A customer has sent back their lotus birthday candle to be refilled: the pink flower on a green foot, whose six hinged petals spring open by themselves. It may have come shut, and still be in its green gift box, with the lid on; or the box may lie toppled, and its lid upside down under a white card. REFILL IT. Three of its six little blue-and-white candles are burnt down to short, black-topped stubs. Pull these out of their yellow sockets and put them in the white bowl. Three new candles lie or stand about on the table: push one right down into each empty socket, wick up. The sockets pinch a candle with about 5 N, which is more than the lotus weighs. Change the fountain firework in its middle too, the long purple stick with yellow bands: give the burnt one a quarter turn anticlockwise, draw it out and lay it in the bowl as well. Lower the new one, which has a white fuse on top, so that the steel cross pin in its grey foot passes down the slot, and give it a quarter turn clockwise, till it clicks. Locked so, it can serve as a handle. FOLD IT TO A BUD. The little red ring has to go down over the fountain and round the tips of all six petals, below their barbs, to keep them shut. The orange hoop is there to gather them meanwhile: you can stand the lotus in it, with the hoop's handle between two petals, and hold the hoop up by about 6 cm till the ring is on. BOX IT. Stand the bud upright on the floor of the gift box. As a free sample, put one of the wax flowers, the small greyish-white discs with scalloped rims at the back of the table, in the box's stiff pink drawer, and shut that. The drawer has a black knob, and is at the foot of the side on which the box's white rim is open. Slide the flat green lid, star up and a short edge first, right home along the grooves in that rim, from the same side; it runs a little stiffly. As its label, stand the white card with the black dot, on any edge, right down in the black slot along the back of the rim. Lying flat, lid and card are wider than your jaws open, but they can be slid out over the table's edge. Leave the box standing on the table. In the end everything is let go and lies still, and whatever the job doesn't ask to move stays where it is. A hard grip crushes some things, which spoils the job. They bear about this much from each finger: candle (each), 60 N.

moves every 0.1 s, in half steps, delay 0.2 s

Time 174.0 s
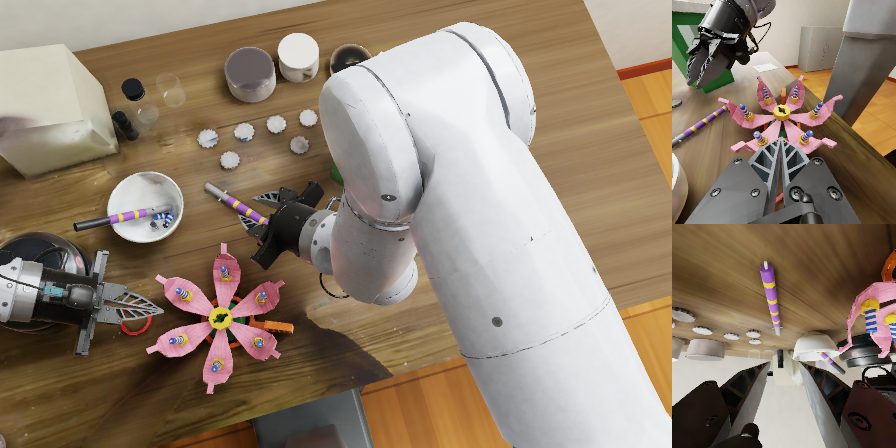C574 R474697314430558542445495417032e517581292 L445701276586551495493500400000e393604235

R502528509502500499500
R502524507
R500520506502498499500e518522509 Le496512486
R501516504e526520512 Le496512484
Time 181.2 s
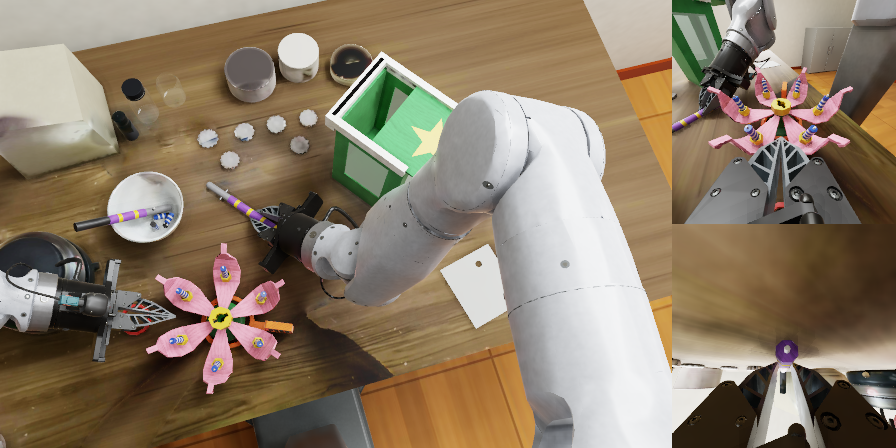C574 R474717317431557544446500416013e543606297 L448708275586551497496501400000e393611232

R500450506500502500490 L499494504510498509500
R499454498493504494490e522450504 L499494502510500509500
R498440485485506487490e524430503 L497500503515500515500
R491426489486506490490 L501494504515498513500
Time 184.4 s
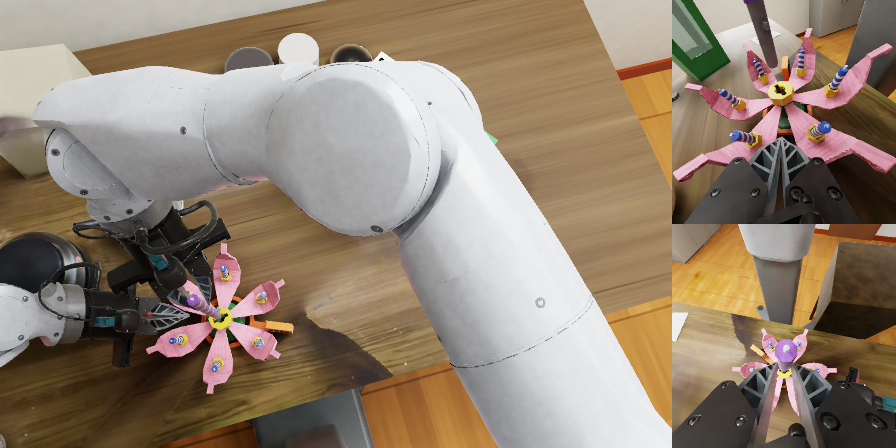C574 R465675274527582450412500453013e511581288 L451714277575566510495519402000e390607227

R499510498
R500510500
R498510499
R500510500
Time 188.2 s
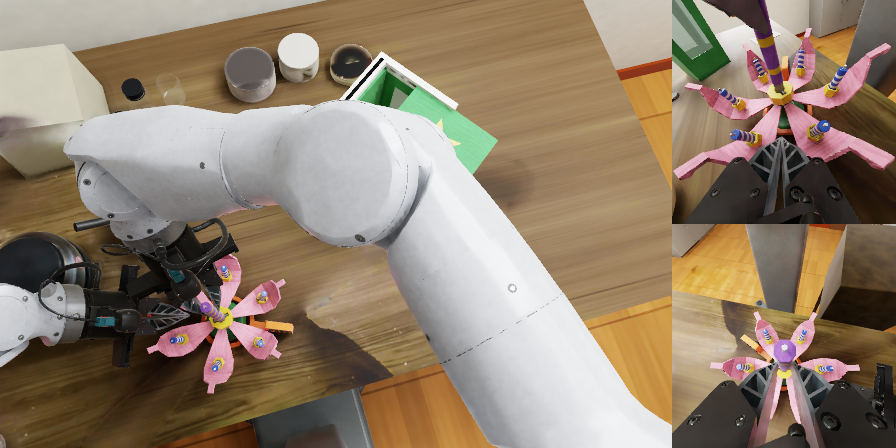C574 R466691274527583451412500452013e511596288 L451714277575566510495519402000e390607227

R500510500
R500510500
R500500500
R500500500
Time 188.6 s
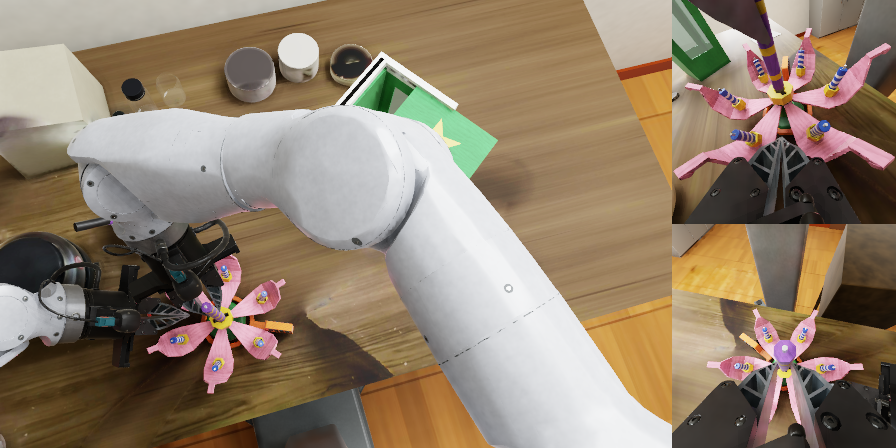C574 R465692274527583450412500452013e511597288 L451714277575566510495519402000e390607227

R500498500
hold
R500500500500516500490
R500500500500532500490
R501500502499540502490
R503500503500540500490
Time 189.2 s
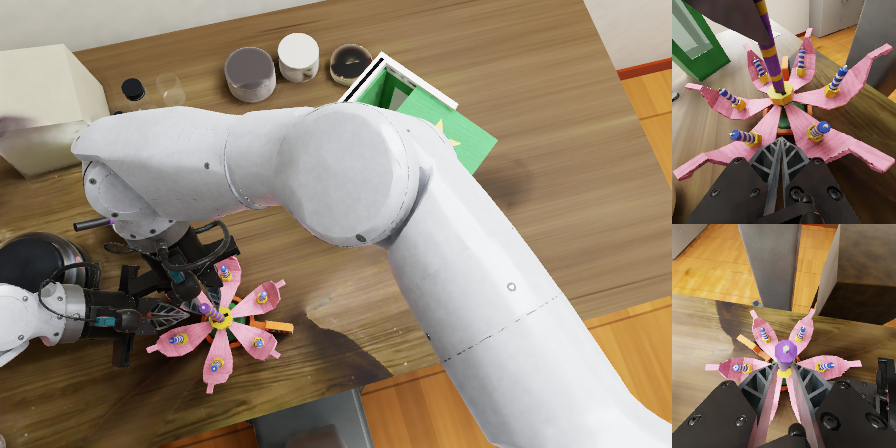C574 R465692274523583449409500459012e512597289 L451714277575566510495519402000e390607227

R505500504500538500490
R506500502500538500490
R506500502498540499490
R506500502498540499490
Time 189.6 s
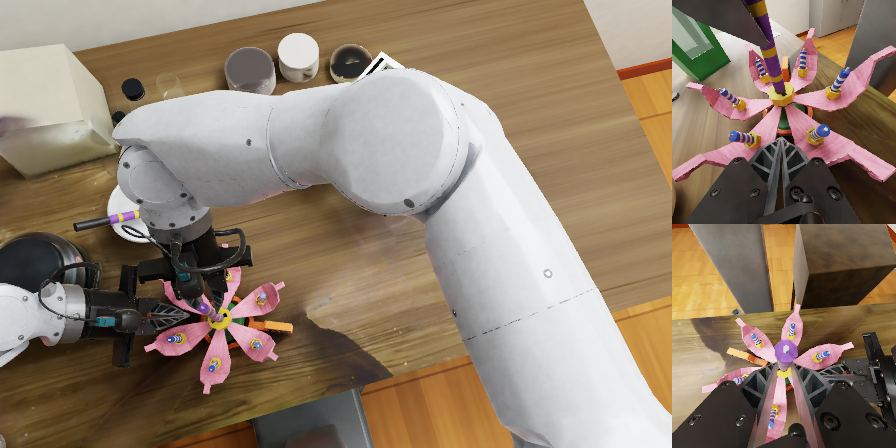C574 R465692273507583444401499487012e521594294 L451714277575566510495519402000e390607227

R506500502500538500490
R506500502500538500490
R506500502500538500490
R506500502500538500490
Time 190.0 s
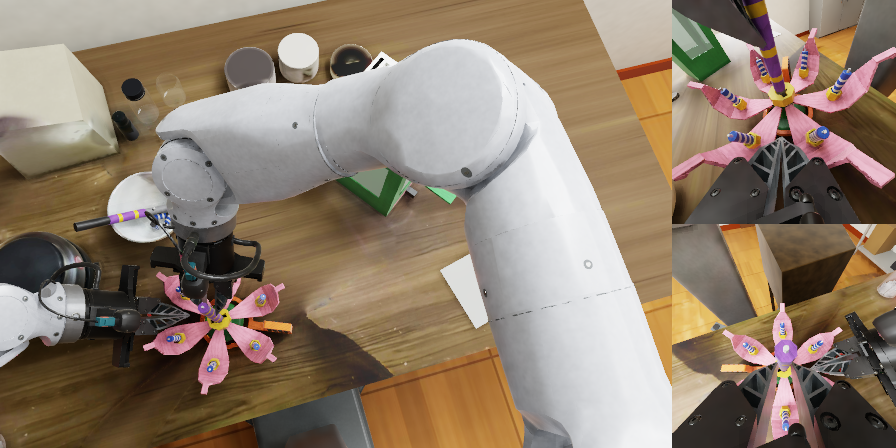C574 R465692274490583444401499516012e530591297 L451714277575566510495519402000e390607227

R506500502499538498490
R506500500499540498490
R508500500500538500490
R508500500500538500490
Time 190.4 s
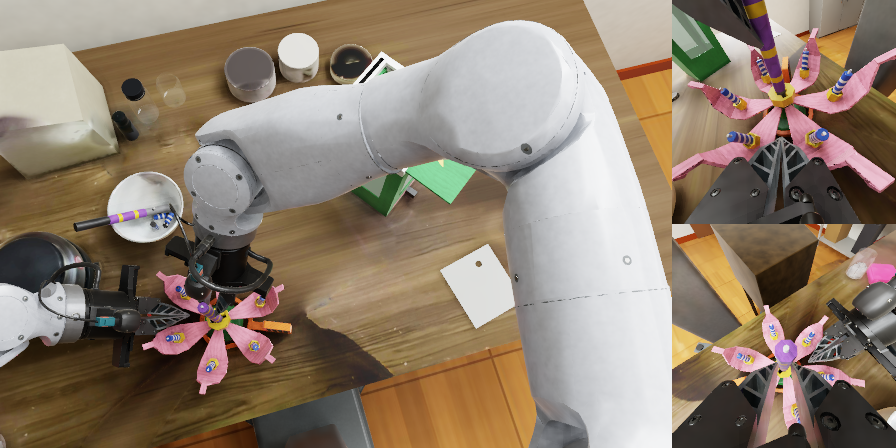C574 R464692274475583449410500544012e539589299 L451714277575566510495519402000e390607227

R508500500499538498490
R509500498498538499490
R507500498500538500490e554514499
R507500498500538500490
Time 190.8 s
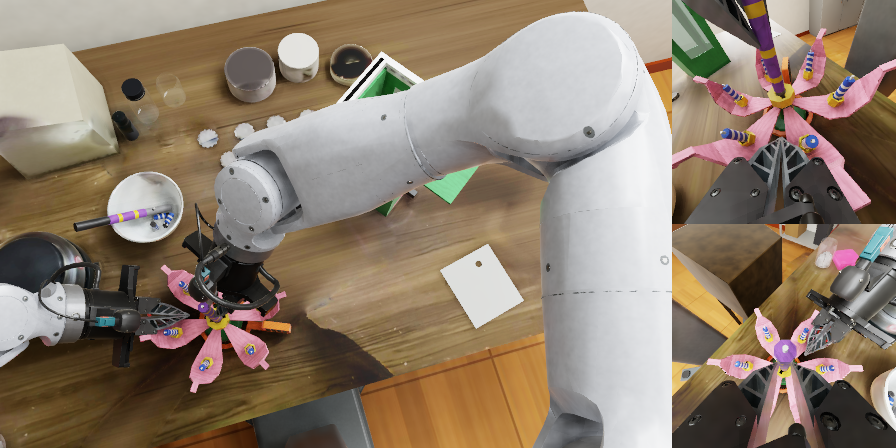C574 R464692274462582459426499567012e548589299 L451714277575566510495519402000e390607227

R504500499498540499490
R504500499498540499490
R505500497498538499490
R505500497498538499490
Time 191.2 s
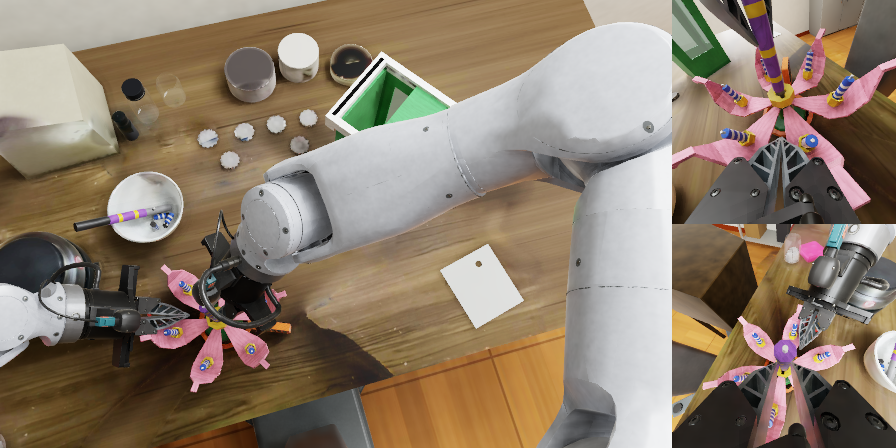C574 R465692274451583472448499586012e557592299 L451714277575566510495519402000e390607227

R505500497498522499490
R503500497
hold
hold
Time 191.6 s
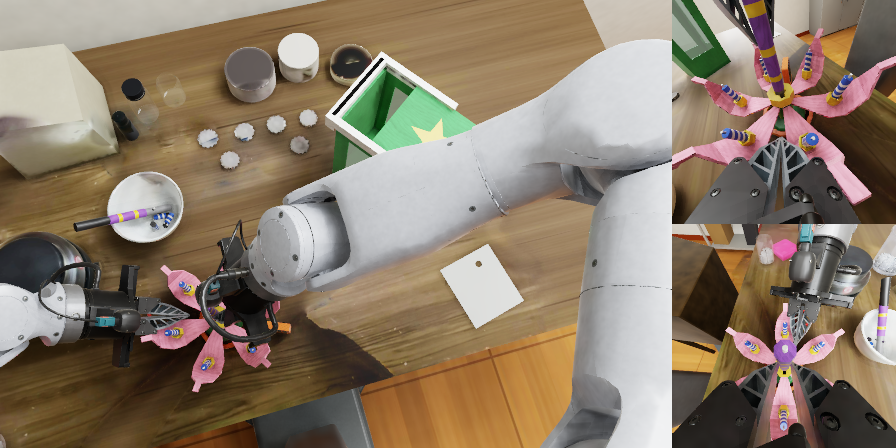C574 R465692274446582482467500594012e563595298 L451714277575566510495519402000e390607226

L488472497
L476446495
L469434499
L481458501
R502500499500494500490 L483458501
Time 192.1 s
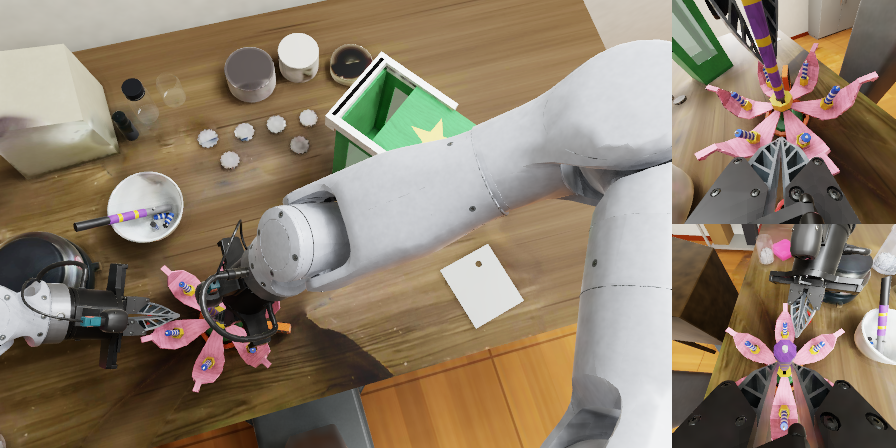C574 R465692274446582481467500594013e563595298 L448707276575566509495519402000e388603223

R505500497500490500490 L478444496
R503500503502490501490 L471434500
R501500504502494501490 L482458503
R503500503502490501490 L486492504498498514514
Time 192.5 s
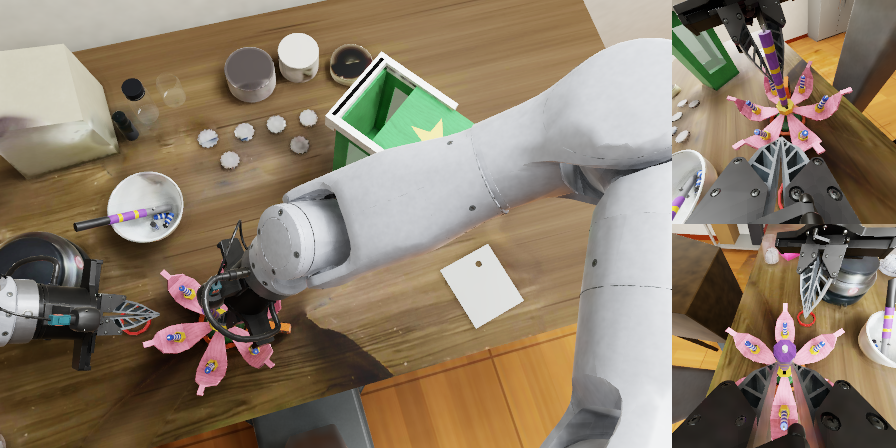C574 R466692273447582479463500593013e563594298 L443697275575566509495519402000e385598216

R505498504502486501490 L484512499491496531513
R503498505501492498518 L484512499492496535522
R500500506501498498518 L484512499493496533514
R510474509502500501513 L484514498492496535521
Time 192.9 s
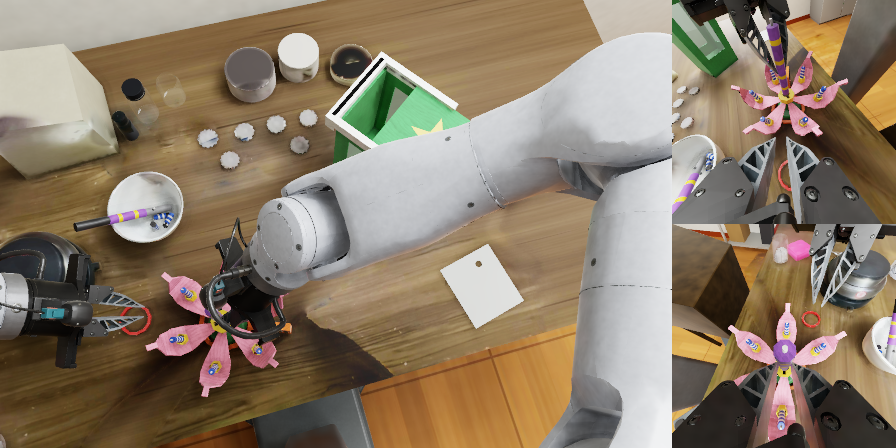C574 R467692273449582475456500590014e562593298 L438696275563577508495514401015e384595213

R521446514 L486516498492496535515
R526434520 L488518499491498533520e504504522
R524432524 L486522498490498535514e508506531
R534474512500512508500 L492542500491498531518
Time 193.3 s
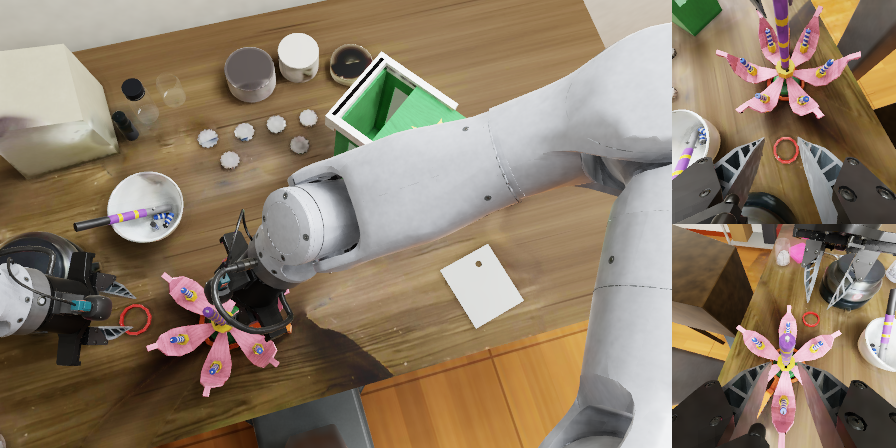C574 R470686274450583474455501589029e566589297 L433700275540592505497507400042e385593216

R545516503500524515500 L494562498492500527512
R540526493496518507500 L495548495495500517506
R538526490495520509500 L502518492
R545532494498526516500 L501504498
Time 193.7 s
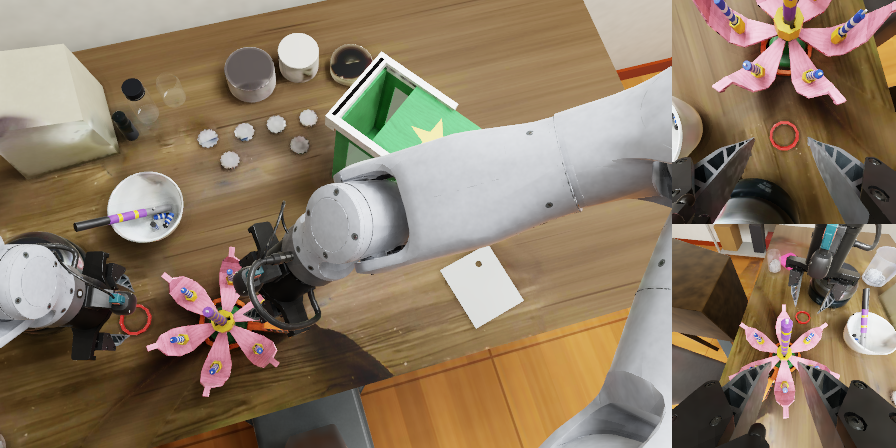C574 R477683275443580479464498593029e578588293 L430708276519598501499501400063e387595224

R563544485494530515500
R562544487494532515500
R556542485494530513500
R547538489495526511500
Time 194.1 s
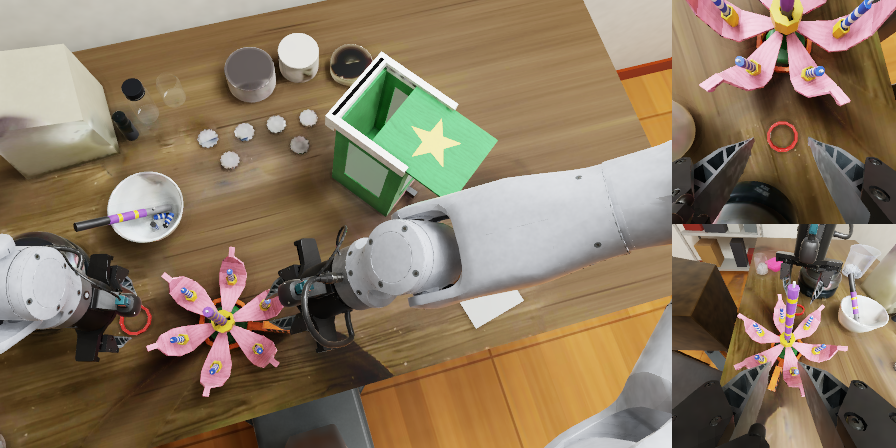C574 R486689274432572490482497598029e590594286 L430709275518598500499500400063e387596225

R536530490495520509500
R522532496496514505500
R509532498499508504500
R501526498499506504500
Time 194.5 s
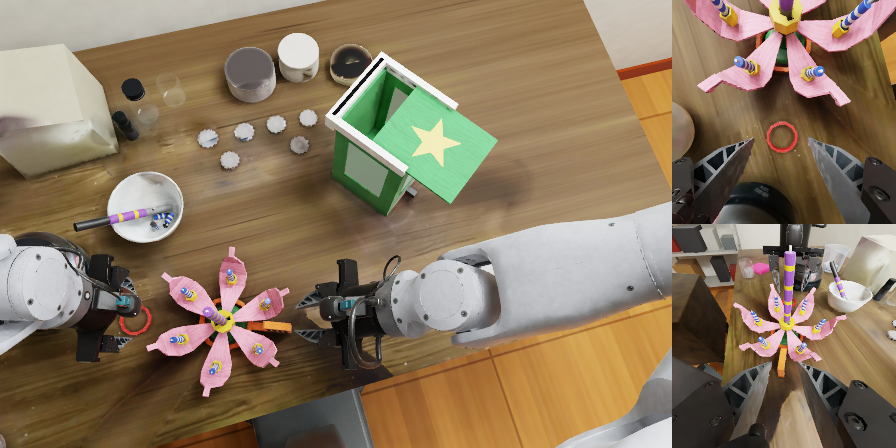C574 R494696272425566500498499600029e598599280 L430710275518598500499500400063e387596225

R499520498
R499516498499504502500
R498512499
R498512499501502502500
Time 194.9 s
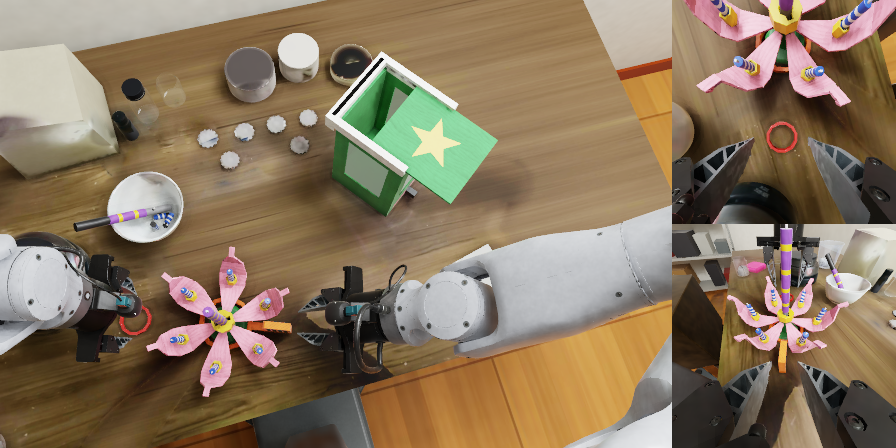C574 R495701272424565502503500600029e596602280 L430710275518598500499500400063e387596225

R497510503501504502500
R500510500
R498510499499502502500
R498506501
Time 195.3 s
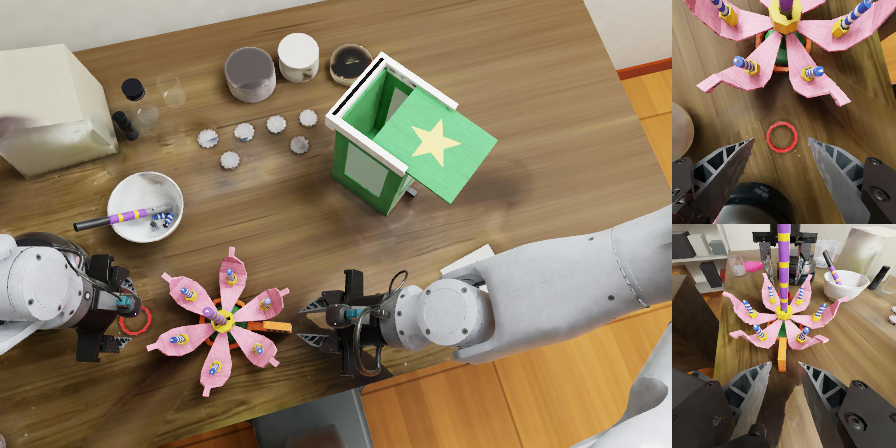C574 R495703271423564504505500600029e595605281 L430710275518598500499500400063e387596225

hold
R499498504
R499498504
hold
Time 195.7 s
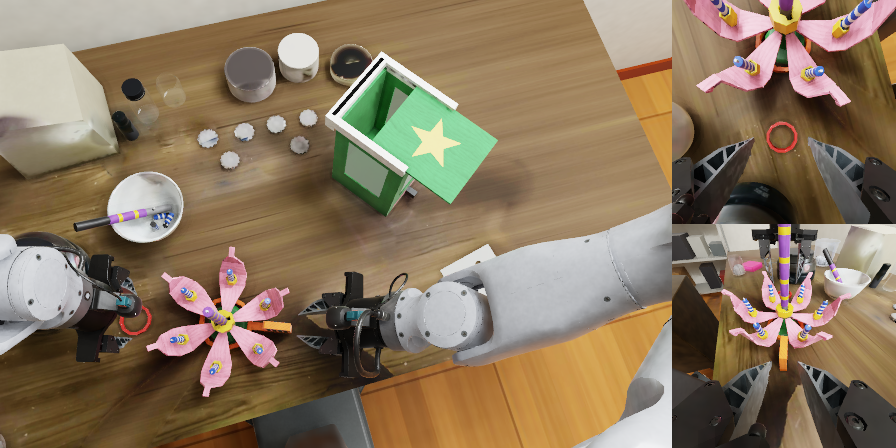C574 R494704271423563505506500600029e594606281 L430710275518598500499500400063e388596225

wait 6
R486516498500504500500 L500516500
R474528497502506501500 L498526499500502500500
R475526487499502502500 L499524498
R479520488498500501496 L500522500498502499494
R481518494 L500524500498502499494
R481516494 L501522498
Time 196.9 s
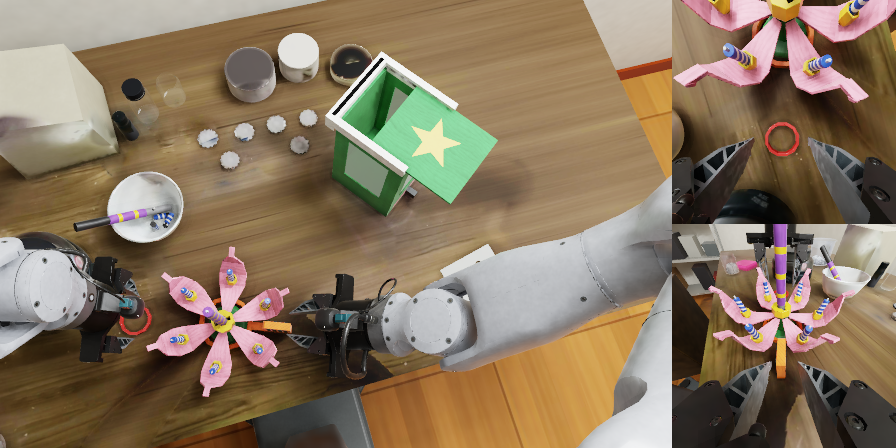C574 R490708272422563508509499600029e590610283 L430714275518598500498500400062e388598227

R489510495 L501512498
R491508495 L502506499
R490508497 L502504501
R490508497 L502504499
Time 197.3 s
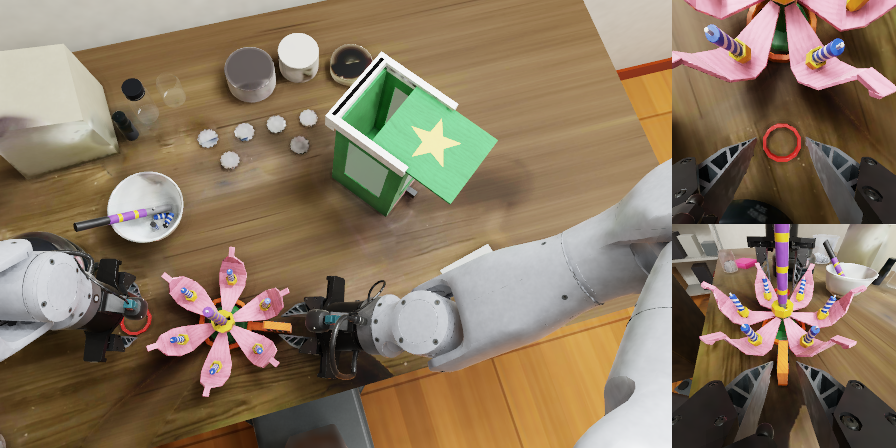C574 R487711271422563508509499600026e587613284 L430717275517598499497500400058e389600229

R490508497 L500502500
R490508497 L500502500
R490506497 L500504500
R493506496
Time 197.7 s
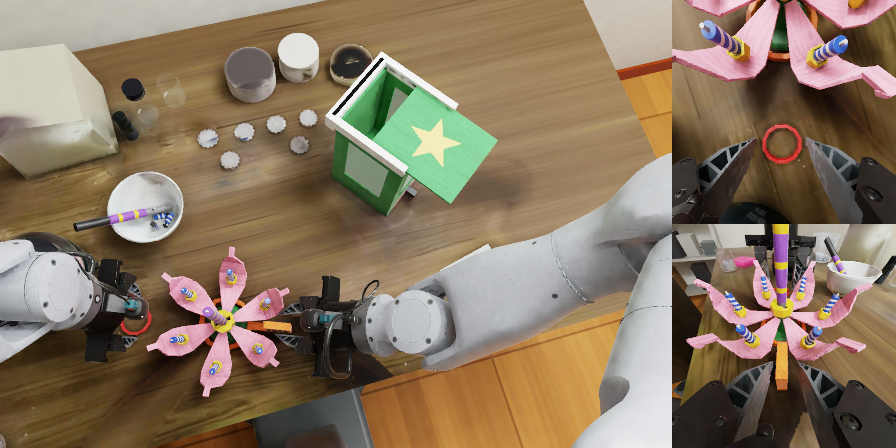C574 R486712272422563508509499600026e585614285 L430718275517598499497500400058e389600229

R497504497498500499474 L502502499500500500460
R499502496498500499474 L502500499500500500460
R499500498500500500488 L502500499500500500460
R501500498500500500488 L502500499500500500460
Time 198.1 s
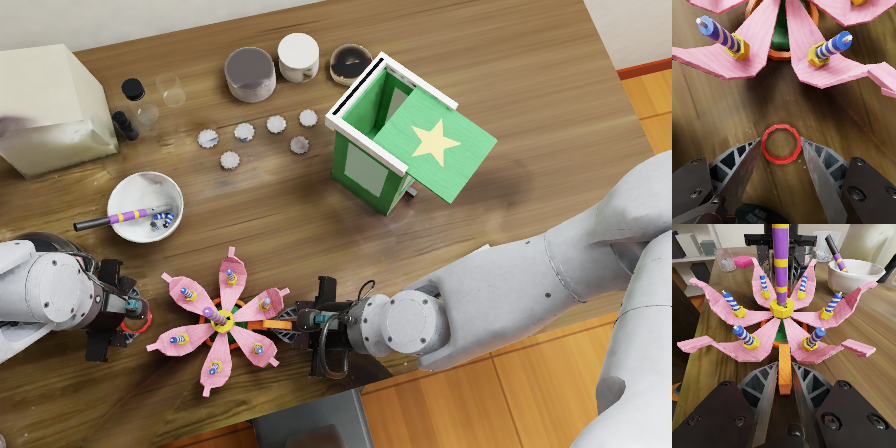C574 R485713272423563508510500600013e584615285 L430719275517598499497500400046e390600229

R499500496500500500488 L502500499500500500460
R499500496
R499502496
R499502496
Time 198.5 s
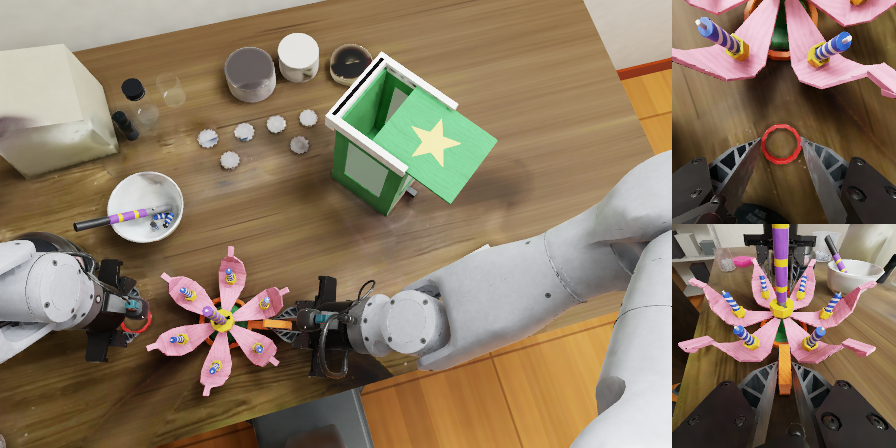C574 R485713272423563508510499600013e584615285 L430719275517599499497500400046e389600229

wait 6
R502492499 L502470501
R502484499 L504440499500502500490
R500478500 L504426507
R499478502 L510426507502506499490
R499480504 L519426507502510499490
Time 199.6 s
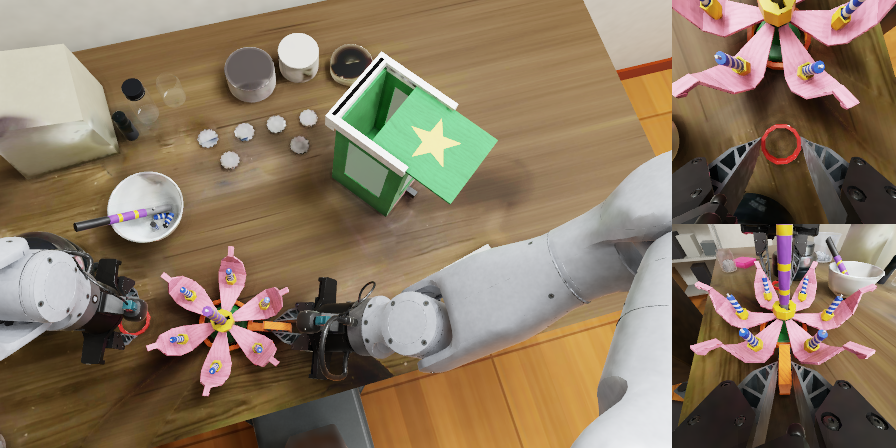C574 R485712271423563507509500600013e585614285 L431712274517598498496499400046e388597227

R499482504 L521426508502510501490
R499484502 L524428509504512501490
R501484502 L528430510504514499490
R501484502 L529432506502516499490
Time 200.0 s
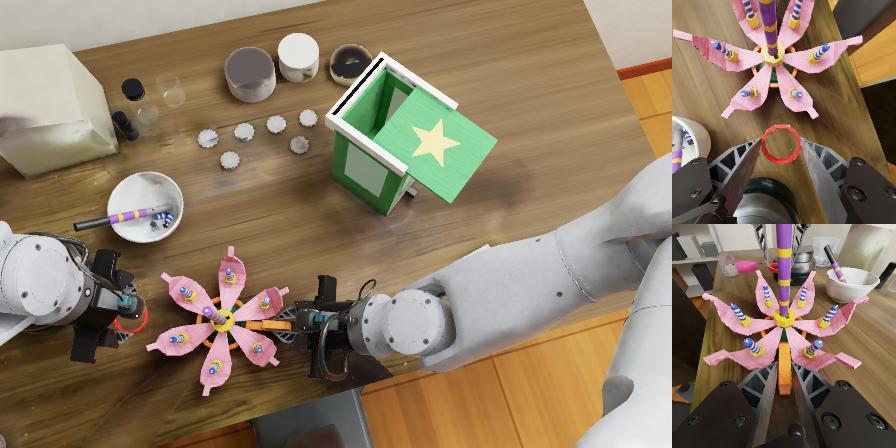C574 R485708271423563508509500600013e586612285 L435697274517598497489498401046e387591224

R499482502 L533434507502516499490
R498482501 L538434507502518499490
R498482501 L540436505502520501490
R498482501 L544438506502522501490
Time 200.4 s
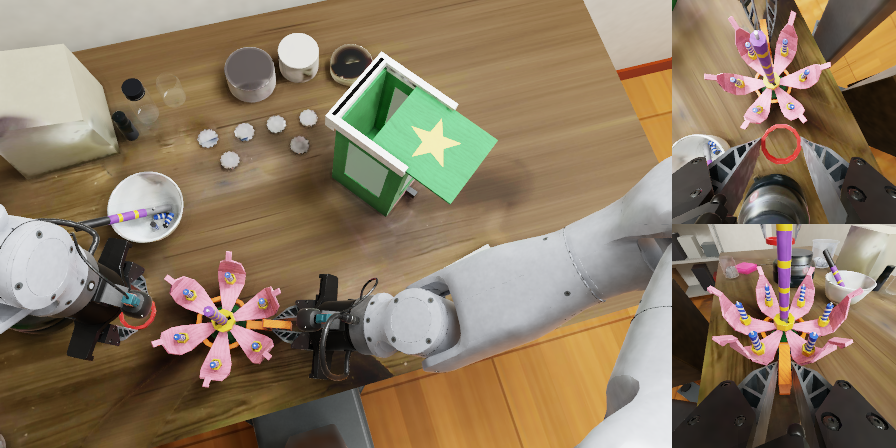C574 R485706271423563508510500600013e588610285 L442684274517598495478499403046e387586224

R498482501 L546440505502522499490e509488519
R497482503 L546442505502522499490e510490522
R497480503 L553450503502526499490
R498478501 L560456503502530501490
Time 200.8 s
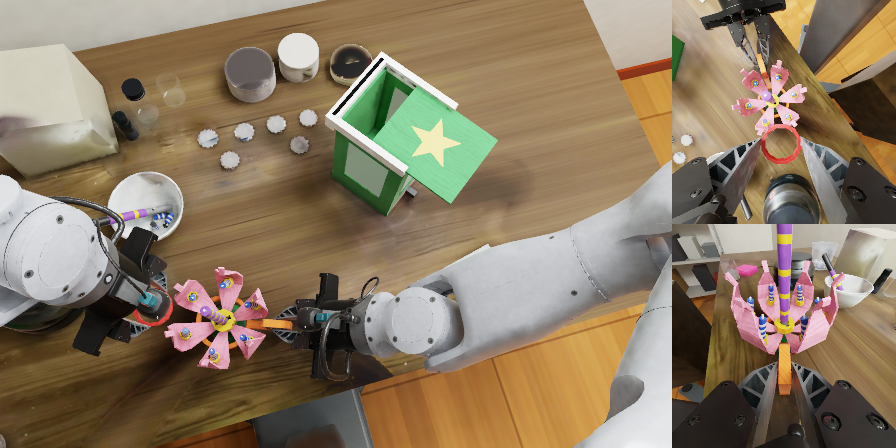C574 R485703271423563508510500600013e589609284 L450672274517598492463499407046e389582228

R498480501 L549466504502524501490
R498482501 L539500503502518501490
R498482501 L533526501500516500490
R498484501 L529532500500514500490
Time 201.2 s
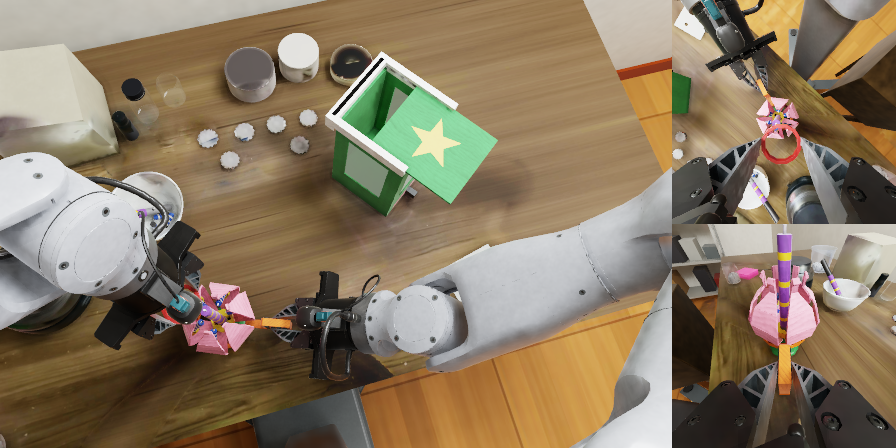C574 R485701271423563508510500600013e590607284 L461666274515598491447500415046e393579236

R497486503 L518522501500508500490
R498490501 L506520500
R496492501 L499522502
R496494501 L500522500
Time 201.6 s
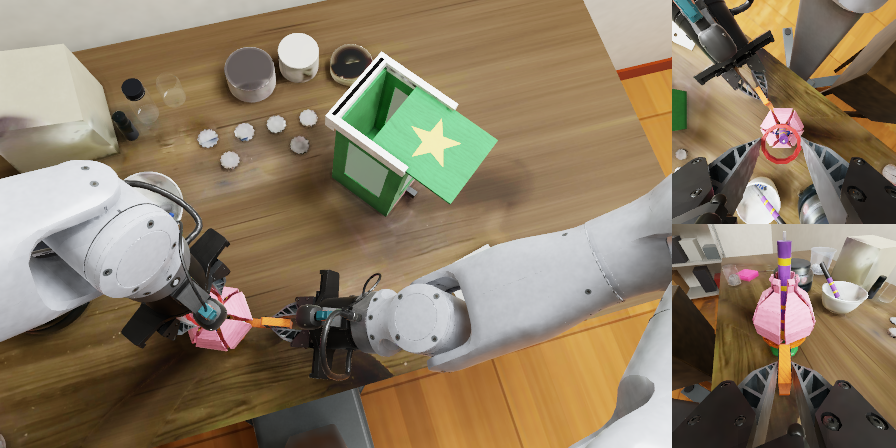C574 R485699271423563508510500600013e591606284 L466671274514598489441500419046e396581241

R496494501 L500516500
R496494501 L499512502
R496494501 L499512504
R496494501 L499512502
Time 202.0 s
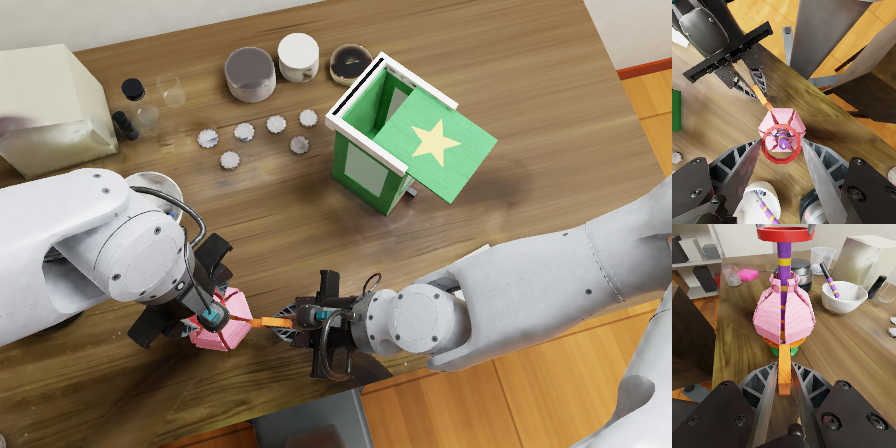C574 R485699271423563508510500600013e591606284 L466675274514598489441500419046e396583242

R496494501 L499510502
R498496501 L499510502
L499506502
hold
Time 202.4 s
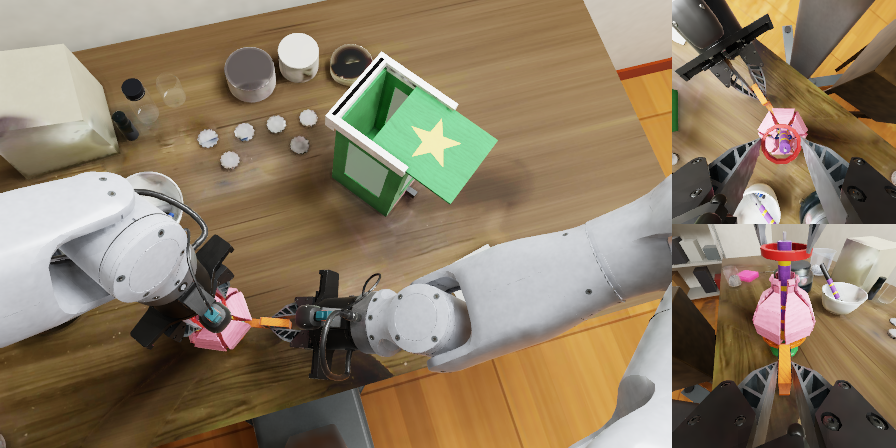C574 R485698271423563508510500600013e591606284 L466677274514598489441500419046e397584243

hold
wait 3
L496508499501500496490
L493516496502500494490
L493520494
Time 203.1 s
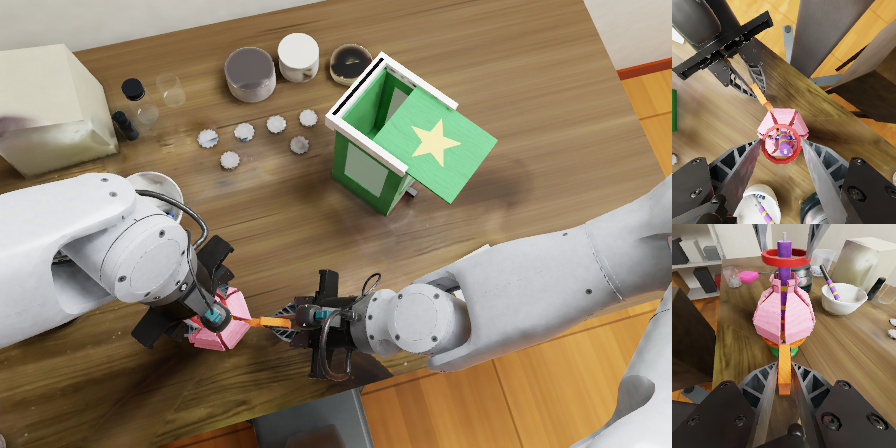C574 R485698271423563508510500600013e591606284 L466678274515598490441500420046e397584243

L497520495
L499512498
L501510498
L500512500
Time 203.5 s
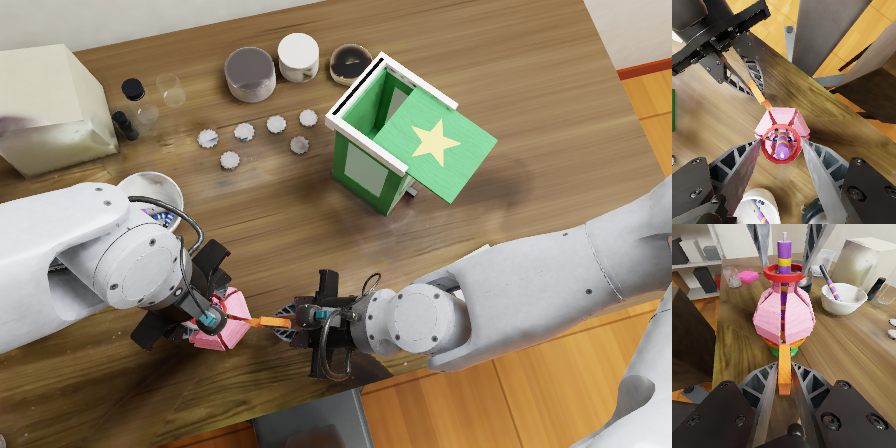C574 R485698271423563508510500600013e591606284 L465681274517598490441502419046e396586242

L501512498
L501512498
L501512498
L503512497
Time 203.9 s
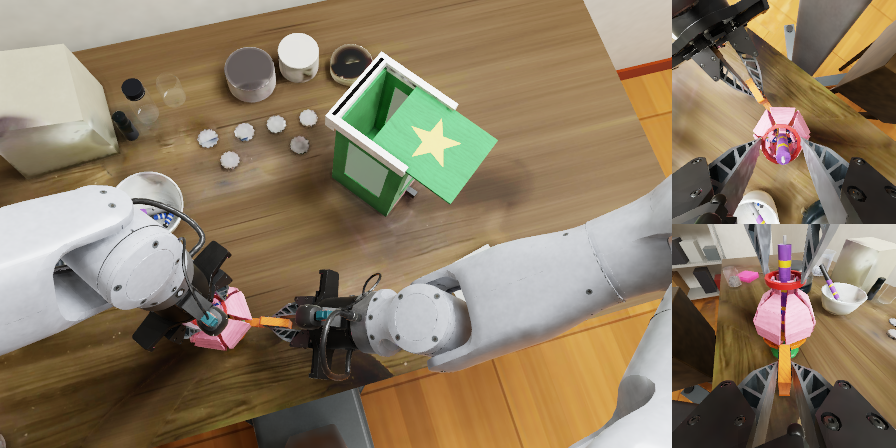C574 R485698271423563508510500600013e591606284 L465683274516598490441502419046e396587242

L503508497
L501504498
hold
hold
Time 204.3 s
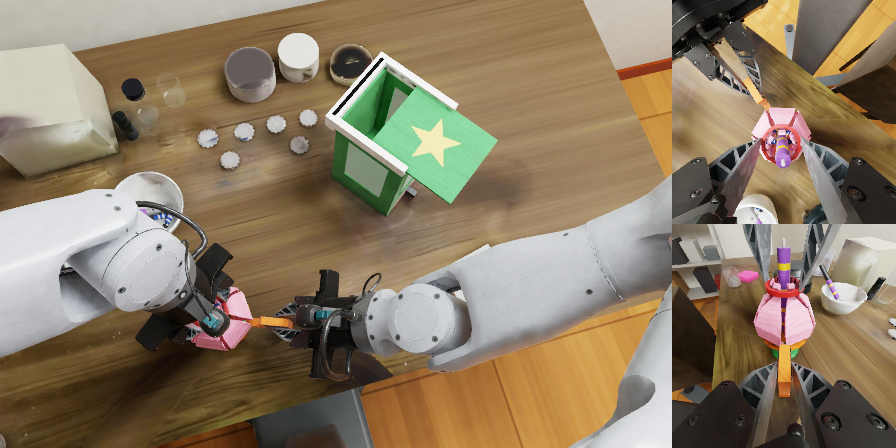C574 R485698271423563508510500600013e591606284 L465685274517598490441502419046e396588243

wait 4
L501500498500500500517
L501500498500500500517
L500500500500500500513
hold
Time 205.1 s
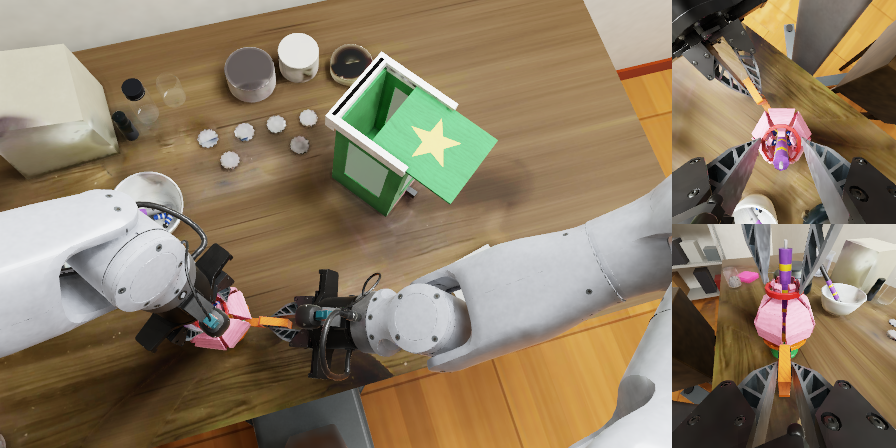C574 R485698271422563508510500600013e591606284 L465685274517598490441502420054e396588243

hold
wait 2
R500508500 L500470500
R500514500 L500440500
R500514500 L500442506
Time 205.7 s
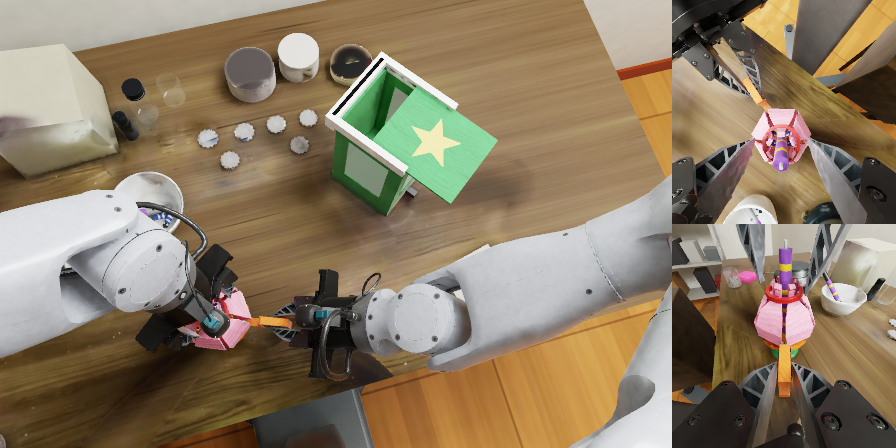C574 R485698271422563508510500600013e591606284 L465685273517598489441501420061e396587242

R502514501 L498442506
R502518501 L499432502
R502516499 L500444506
R502526499 L500470506497512495495
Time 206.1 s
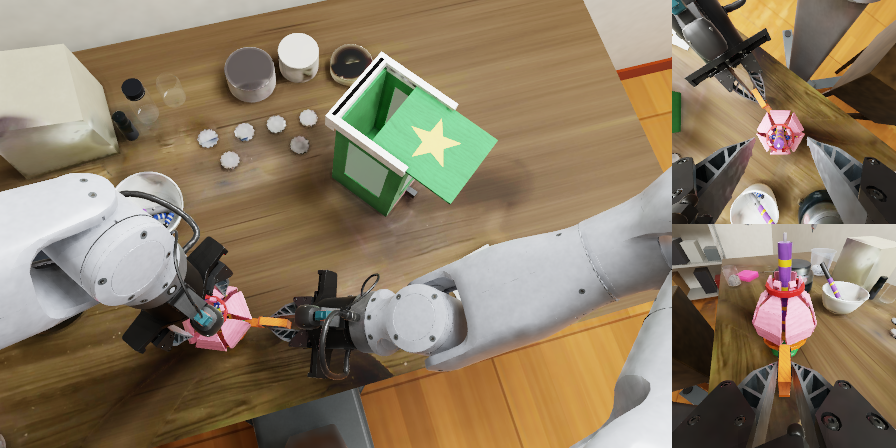C574 R484700271422562508509500600013e590608284 L465673273517598489441501420061e395583240

R502538501 L502486501490526491495
R504550499 L501490504488528492491
R503556497 L503490503486528492493
R503544497 L503490503488528490491
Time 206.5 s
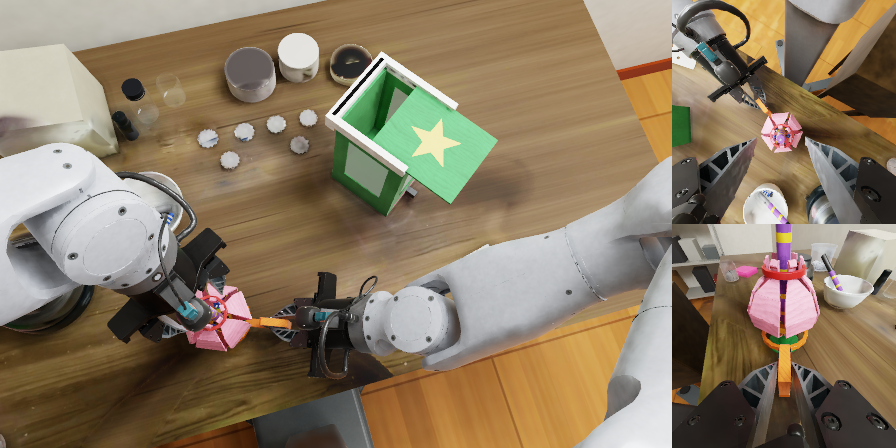C574 R484706272422562508510500600013e587611285 L465667273519597482431500428055e395580240

R503528497 L503492503488530490494
R505516497499500498518 L504498501486530492491
R505510497499500498518 L503502503488528492493e530486534
R521484498501500498513 L504520501488526492492e533490537
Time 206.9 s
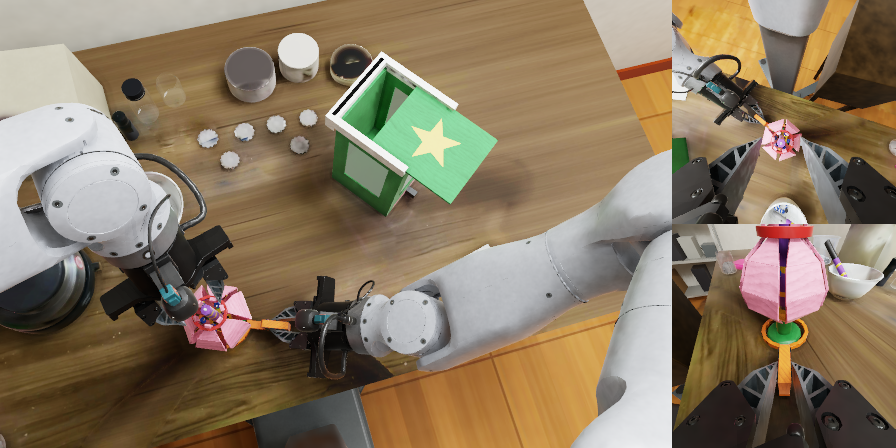C574 R484712272422562508509500600015e585614285 L466665273520592468416499445044e398581244

R538462496 L499538504489526495495
R548452499 L500528500494514498500
R549452502 L500510500
R555460518515502498500 Le511474505
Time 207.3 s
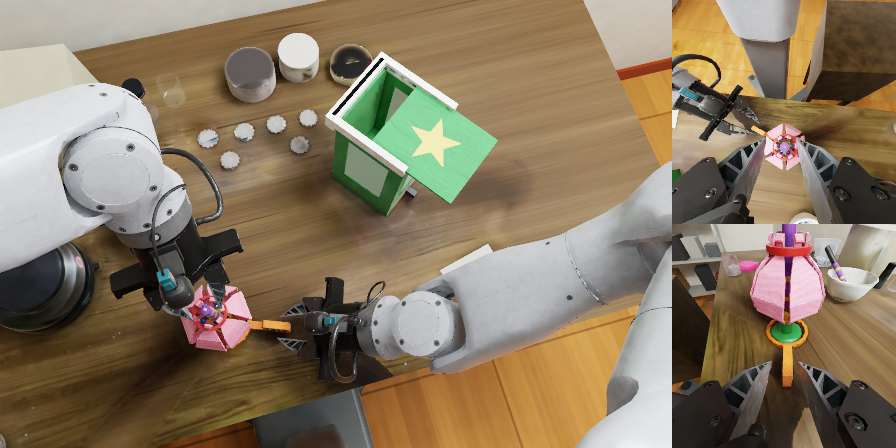C574 R488707270422562507508500600029e590610283 L467670273518588457408501462035e404581251

R561470534530502498500 Le512470508
R547486526521502498500 L495498503
R547486526522502496500
R555478532532500497500
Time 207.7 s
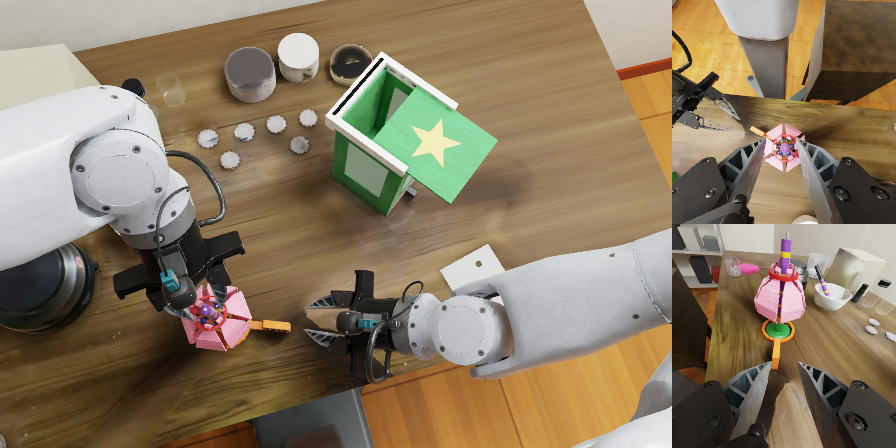C574 R498699273422561514507487599029e600603276 L467670273518588457407500462035e406579252

R545486525521504498500 Le509480505
R547486526521504498500 Le511476505
R556478531532500499500 L496500501
R547486526521504498500
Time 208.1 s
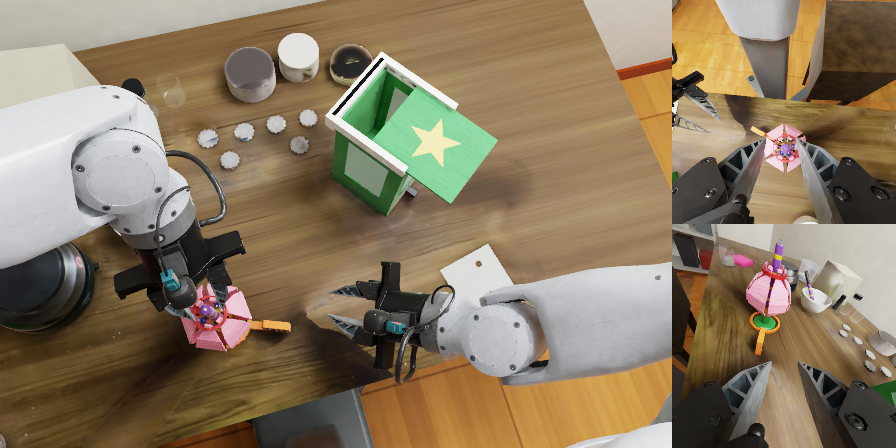C574 R506695278422558524506468595029e608599268 L467670273518588457407500462035e407577253

R549486526521504498500
R556476531532500499500
R549488526521504498500 Le508486502
R550488529521506498500 Le510484503
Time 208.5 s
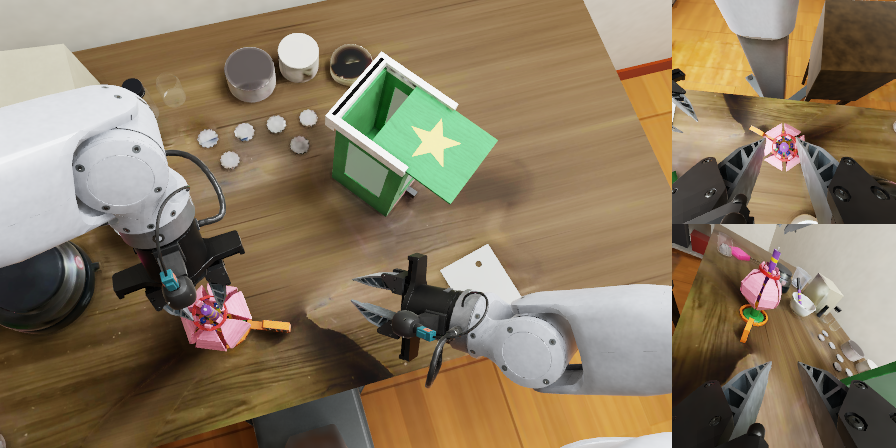C574 R515690283422552534504450586029e614596257 L467670273518588457407500462035e407575253

R557478533530502498500
R549488526521504498500
R550486529524504496500
R556478531532500497500
